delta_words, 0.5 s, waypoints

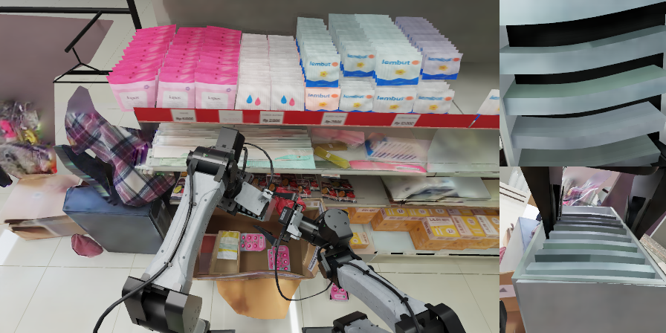R 55 609 344, -90 -2 44, 39 -50 77, 98. L -17 590 376, 22 93 30, -45 37 -82, 64. Camera 1268, 2 77 63, 100 -2 0

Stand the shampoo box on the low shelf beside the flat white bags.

R left 7 away 4 tipaway 0 L away 1 tipaway 0 close 41
